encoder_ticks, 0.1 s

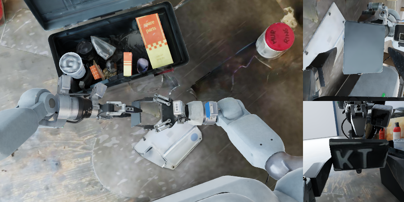R joints -67 72 8 57 29 44 -68, 315 2 179, 32 94 10, 95 -31 -4, 76. L joints -1 -51 89 -74 -116 37 36, 318 8 185, -30 -81 -50, -10 -49 86, 72. Camera 156 9 1358, 15 -5 -99, -34 -94 0
1286,2863,2134,2693,2381,2552,1273,76,2037,1465,3062,1210,733,2474,2456,72

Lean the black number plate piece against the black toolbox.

1283,2860,2136,2690,2380,2556,1276,60,2032,1472,3063,1209,737,2479,2463,72
